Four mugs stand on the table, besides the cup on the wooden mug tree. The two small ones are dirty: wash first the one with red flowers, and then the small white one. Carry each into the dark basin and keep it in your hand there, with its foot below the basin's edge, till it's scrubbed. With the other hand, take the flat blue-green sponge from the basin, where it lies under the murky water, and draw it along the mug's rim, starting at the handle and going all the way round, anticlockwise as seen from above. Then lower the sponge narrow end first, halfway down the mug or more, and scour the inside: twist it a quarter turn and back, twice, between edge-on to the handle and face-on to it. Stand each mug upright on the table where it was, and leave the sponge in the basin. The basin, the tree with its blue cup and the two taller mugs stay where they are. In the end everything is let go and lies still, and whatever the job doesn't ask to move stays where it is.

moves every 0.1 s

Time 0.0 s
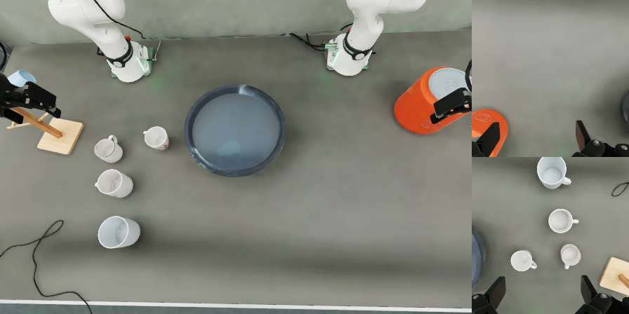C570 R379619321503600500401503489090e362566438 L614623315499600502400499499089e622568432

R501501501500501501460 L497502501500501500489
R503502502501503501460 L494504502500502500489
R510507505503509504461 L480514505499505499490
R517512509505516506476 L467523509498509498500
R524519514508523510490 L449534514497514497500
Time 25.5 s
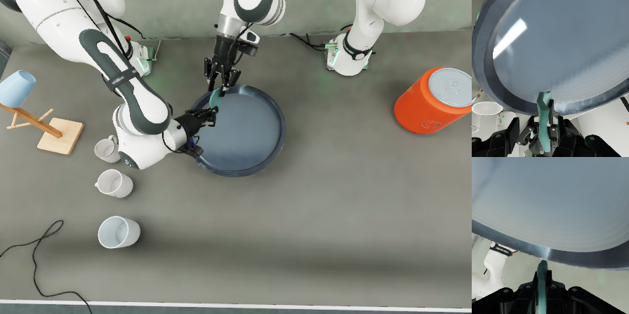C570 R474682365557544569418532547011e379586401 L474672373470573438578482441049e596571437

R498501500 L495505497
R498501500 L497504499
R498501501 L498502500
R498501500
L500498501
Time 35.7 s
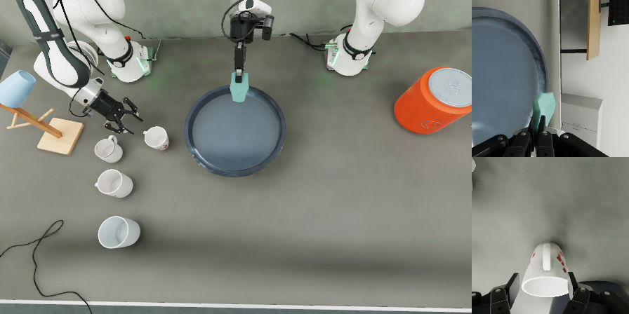C570 R392707360556578472545499589061e361565450 L495657373490550414497413450007e606567448

R500496501
R500496501
R500497500
R500498500
hold
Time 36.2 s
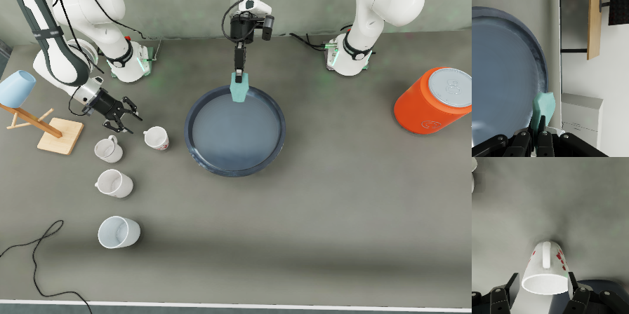C570 R392706361556578471545500589061e361565452 L495657373490550414497413450007e607567448

hold
hold
hold
R501502499
R502503499
R506510497
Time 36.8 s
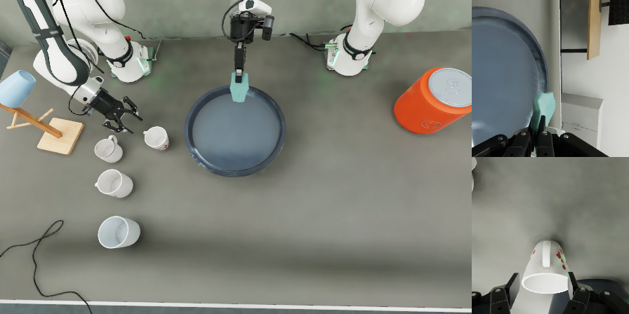C570 R392706361556577471545501589061e361565451 L495657373490550414497413450007e607567448

R509517496501501500500
R512528495
R513538494503501501500
R514546491504501502500
R514550487504500502500
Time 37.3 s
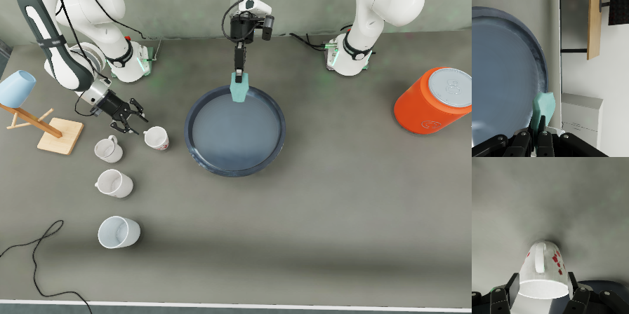C570 R396710361557576468548502588061e362565446 L495657373490550414497413450007e607567448

R513550485504500502500
R512550485504499502500
R509545486504499502500
R508540488503499502500
R507532489
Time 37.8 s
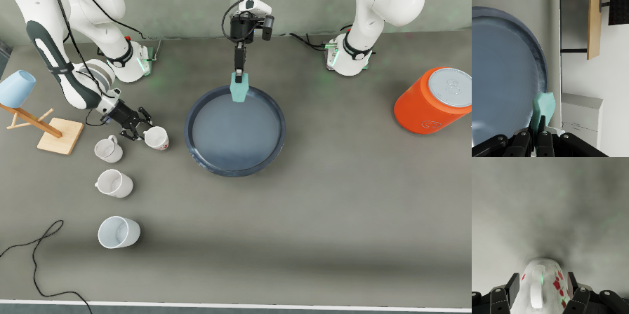C570 R400722359556577469547501588061e365569428 L495657373490550414497413450007e607567448

R506526491
R505520492
R504516493
R503514494
R502513495
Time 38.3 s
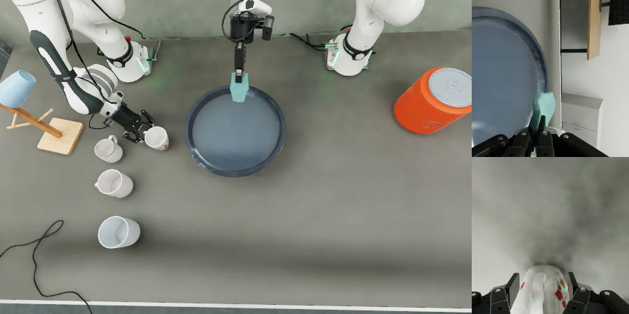C570 R401726357556577469547501588061e366571423 L495657373490550414497413450007e607567448

R502513495
R502513496
R502513496
R502513496
R502513496
R502513496
R501513496
R501511498
R500508499502500500460
R499504500501501500460
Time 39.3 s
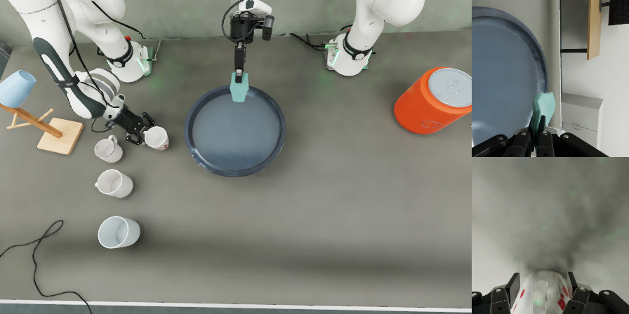C570 R401729356555578470547500588053e367572419 L495657373490550414497413450007e607567448

R499501500500501500460
R499500500500500500460
R499500500500500500470
R499500500500500500481
R499499500500500500488
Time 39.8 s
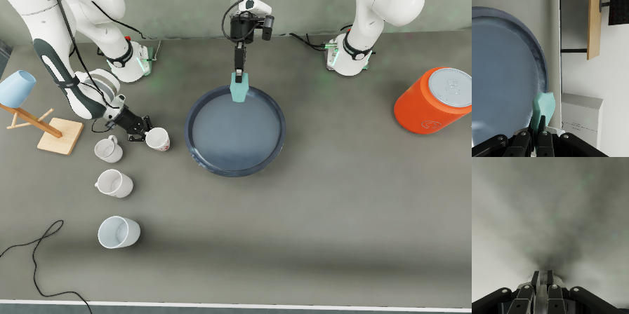C570 R401729356555578470547500588013e367572419 L495657373490550414497413450007e607567448

R499499500500500500487
R499499500500500500487
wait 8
R499493500
R499486500
R500478500500499500490
R500470501500498499490
R502458501500494498490
R504449503500490498490
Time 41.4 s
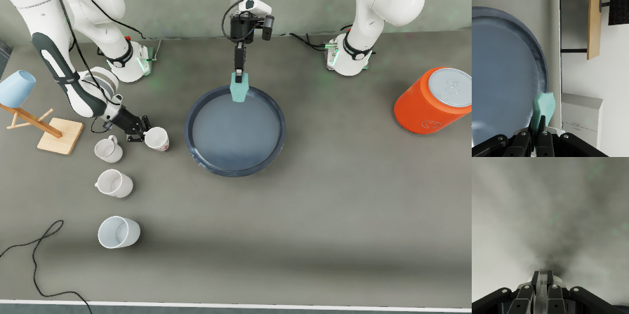C570 R401725355555579473543500590013e366571423 L495657373490550414497413450007e607567448

R506442505500486498490
R508439509500483497490
R513437511500480497490
R514438513501478497490
R519438512501476497490
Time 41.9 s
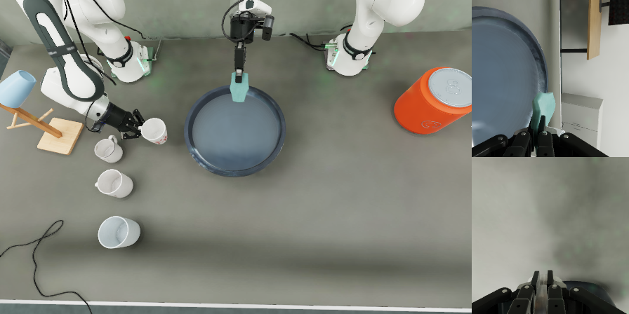C570 R405707354560579487519502598013e364566438 L495657373490550414497413450007e607567448

R524437510502474497490
R533439504502472497490
R539441500503471498490
R547450497503470499490
R554458496503469500490
